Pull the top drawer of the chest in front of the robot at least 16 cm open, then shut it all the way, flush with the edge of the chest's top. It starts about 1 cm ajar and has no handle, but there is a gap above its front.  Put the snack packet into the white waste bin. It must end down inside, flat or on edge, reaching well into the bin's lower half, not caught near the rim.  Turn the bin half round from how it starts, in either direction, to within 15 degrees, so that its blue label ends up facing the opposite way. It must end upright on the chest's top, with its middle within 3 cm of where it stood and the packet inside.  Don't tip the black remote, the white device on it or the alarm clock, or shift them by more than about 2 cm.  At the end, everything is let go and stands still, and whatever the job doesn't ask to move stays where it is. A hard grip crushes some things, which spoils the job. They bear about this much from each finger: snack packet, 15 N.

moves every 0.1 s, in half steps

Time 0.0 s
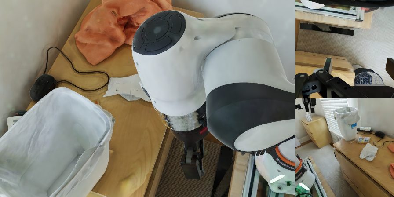C560 R530658309529595492481498402088e629582324

R505508528502510501495
R509516557502520501495
R512524584503528502500
R510518573502524504500
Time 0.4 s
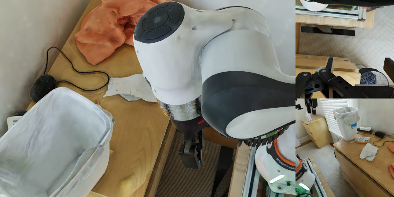C560 R531660315529595490474498403083e630582324

R512520577504526505495
R513520580505528506495
R516524593507532507500
R512518574505524506500
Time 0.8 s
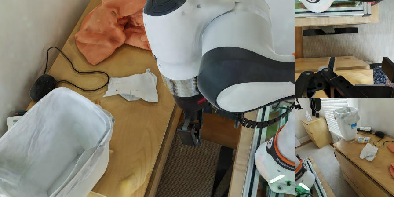C560 R533663326527595487462499408078e632583322

R514520575505526506494
R513522580505528506494
R514526592507532507495
R512520574505524506500
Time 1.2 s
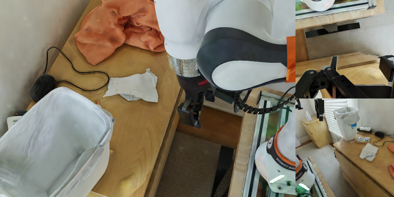C560 R535666337524596485450499413072e634584321

R514520575505526506495
R514520578505528506495
R517524592507532505500
R513518572507524505500
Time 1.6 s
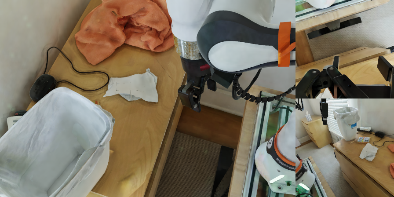C560 R536669347521596484440500420067e634585319

R514522575505526503495
R511526578507528505495
R513532590507532505500
R514540595505536503495
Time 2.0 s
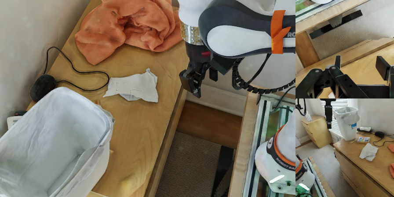C560 R538673358517597483430500429061e633584318

R516544596505536503495
R513544590506536502500
R513550587506536502494
R513554587506538502494
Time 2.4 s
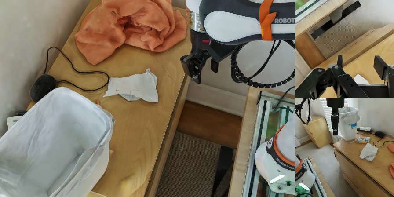C560 R540679370512598482418499442053e629583317

R512554581504534501500
R513560580503534507500
R511564578503532514500
R511560571503528517500
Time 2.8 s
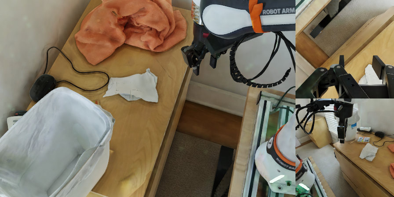C560 R542688381505598482410496456050e624581319

R512566567501528520494
R512570564500528524494
R509566557499526526495
R507572553498526528500
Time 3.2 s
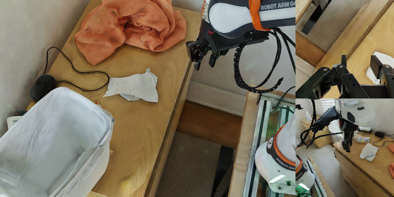C560 R543697390492598483406487469044e622580323

R505576552499526529500
R505574549499524526500
R507580549499524526494
R507584546499524526494
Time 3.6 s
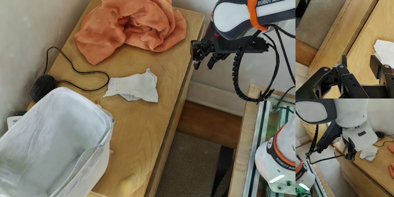C560 R544708397476596484405473482040e619579329

R504584544499524526495
R506588543500524524500
R507592546501524523500
R509590547502524521500
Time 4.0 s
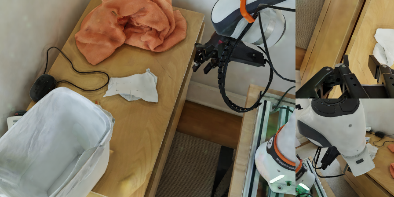C560 R544719401459590487409458495038e612578340

R514594551504524519494
R514594561505524518494
R514588568507522515495e291528559
R510592573507522517500e272550559
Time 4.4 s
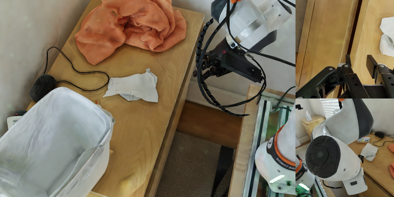C560 R544731404446584492416446508032e594579350

R511596576507520517500
R514596571507520515500
R516578557506514509500
R514570546504512508493
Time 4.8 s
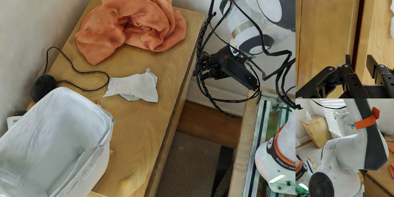C560 R546742411439579500422439516031e570587358

R505558538503510509493
R502548536503510509495
R502542533503510509500
R501536530503508509500
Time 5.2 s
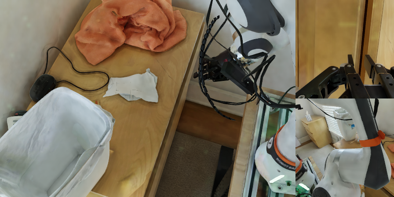C560 R547748414435576503426436519025e561594363

R499530526503506507500
R500526524503506507500
R498524523503506507500
R498522523504506508500
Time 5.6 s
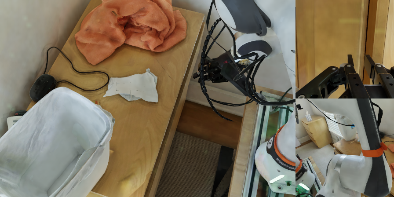C560 R547752416434575504428434522025e558598367

R498520520504506508500
R500514517504504505500
R500510514
R498506513
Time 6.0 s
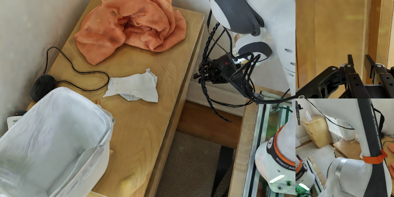C560 R547754417433574505429434523025e556601369

R495502514
R495502514
R496502512
R498502510
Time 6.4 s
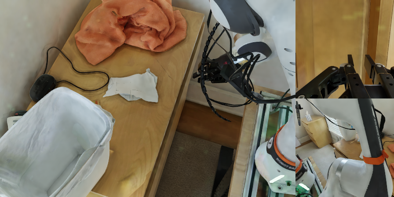C560 R547754418432573506429433522025e556601369

R500502507
hold
hold
hold
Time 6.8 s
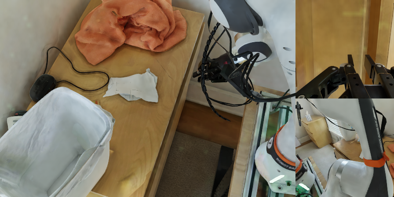C560 R547754419432573507430432522025e556602370

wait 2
R493502500
R486506503
R479510505
R477514506
R475516507
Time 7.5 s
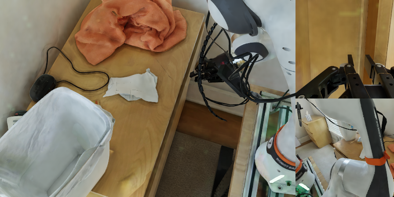C560 R544755419431572507431431521025e555602370

R477518508
R477518508
R477518508
R481520506
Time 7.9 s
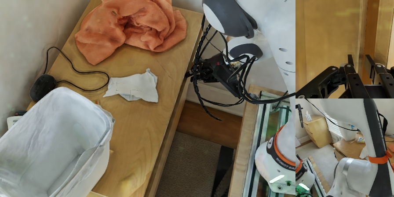C560 R540757421431572507431431521025e553605371

R485522504
R489522505
R492522504
R496518502
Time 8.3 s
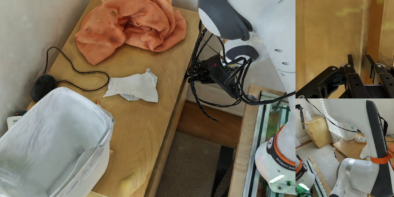C560 R538759421431572507431431520025e551607371

R499520502
R499526502
R500528500
R500528500
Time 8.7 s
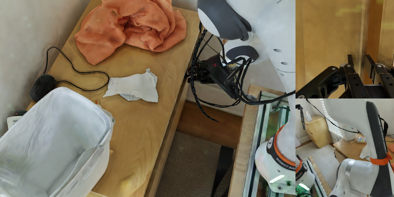C560 R538759421430571508432430521025e551607372

R500528500
R500528500496500495500
R500526500496500495500
R500526500497500493500
R500526500497500493500
R500526500497500493500
R500526500497500493500
R507526497497500493500
R515526496497500493500
R522526493497500493500
R528526491497500493500
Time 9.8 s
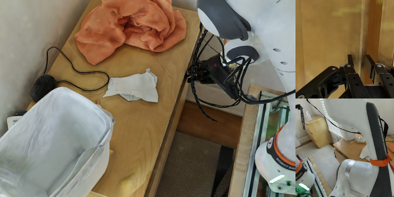C560 R538759421429570508432430522025e551608372

R538528487497500491500
R546530483496500488500
R561532479494500481500
R577534473493500475500
R600536465490500466500
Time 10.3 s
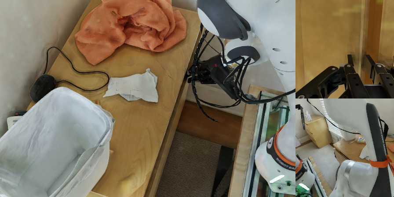C560 R539759421429570508433429522025e551607372

R622536458486500456500
R643536451483498447500
R659536447482500441500
R637536454485500448500
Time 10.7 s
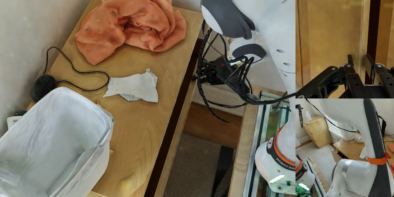C560 R548759418437578505425438524026e553604370

R640534453485502448500
R645532452483500444500
R651528451481500443500
R651526451484500443500
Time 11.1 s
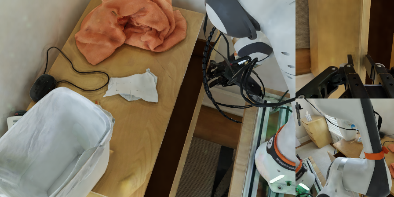C560 R559759415448585501418450526025e554601368

R643524455486500446500
R621522462488500455500
R612518465488500458500
R602514469490500462500
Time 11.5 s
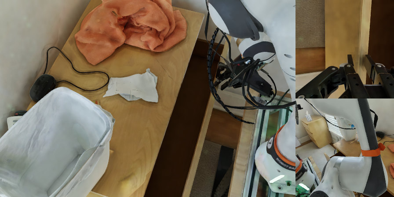C560 R568758411458591498413460528025e555600366

R597510472490500462500
R590510475491500464500
R585510476491500467500
R579508477493502471500e491504496
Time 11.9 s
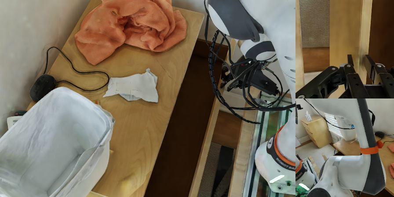C560 R574758410464593495410467528025e555599364

R578506479493502471500e493502495
R575504479493502471500
R569504482494502474500
R562502484496502478500
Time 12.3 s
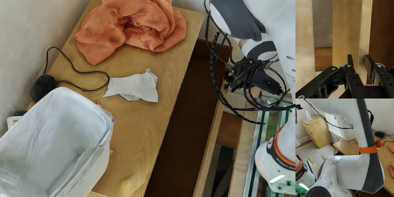C560 R577758409468595494409471529025e555598364

R555500487496500481500
R551500489496500481500
R500500500500500500500
R500500500
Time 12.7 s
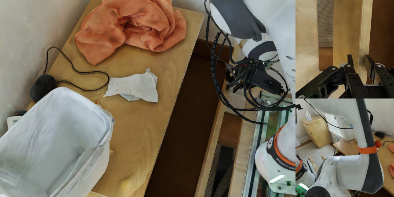C560 R578758408469595494408472529025e555598364

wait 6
R503482499497500486500
R506464499495500472500
R518466495495500472475
R523472492496500481475
R521498488498502492478
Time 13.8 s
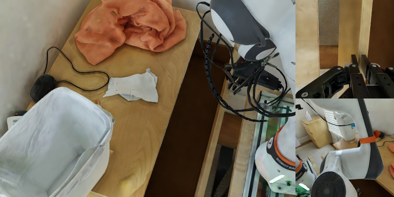C560 R579756409478597492406482528008e555597360

R526522487499504494488
R503530499502502504500
R476538510505500511500
R445528523508500520500
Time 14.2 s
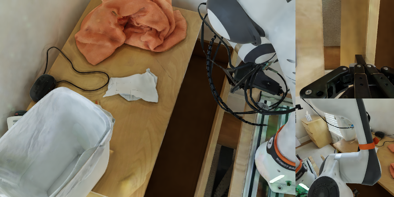C560 R580760407476597493407479530000e554599363

R417518535509498528500
R404508540510498531500
R388500546510498534500
R381494549511498537500
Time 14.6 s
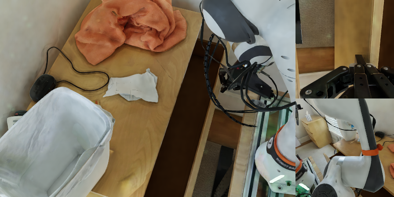C560 R570762410464593497411466529000e552602366

R389494545512498535500
R389492545512498535500
R392492544513498538500
R408492538512498532500
